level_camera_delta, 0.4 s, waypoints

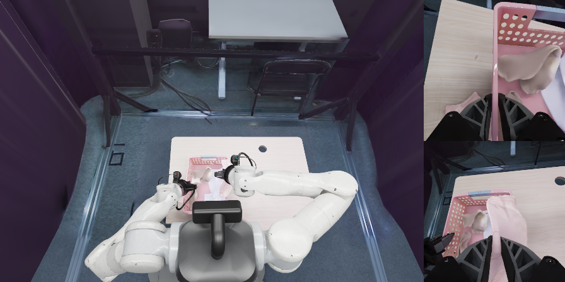R 94 1065 465, -17 85 50, 98 17 6, 9. L -89 1244 486, 29 78 55, 95 -31 -7, 6. Camera 1367, 2 86 51, 100 -3 0

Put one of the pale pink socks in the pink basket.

R473502499500504500491 L500500500500500500494
